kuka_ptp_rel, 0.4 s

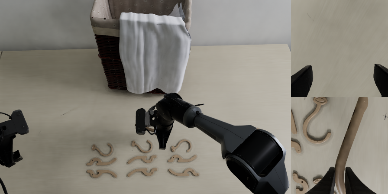R joints 40 111 -73 1 52 -48, 281 -58 77, 4 6 -100, 100 -7 4, 13. L joints 30 84 -48 1 58 88, 205 427 124, 2 2 -100, -84 -54 -2, 79. Camera -2 3 855, 48 -1 -88, 0 -100 1

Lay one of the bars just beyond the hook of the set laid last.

R: PTP_REL {A1 6.14, A2 7.08, A3 -11.78, A4 -0.75, A5 4.14, A6 3.65}
R: GRIP(0.0)
L: GRIP(80.2)
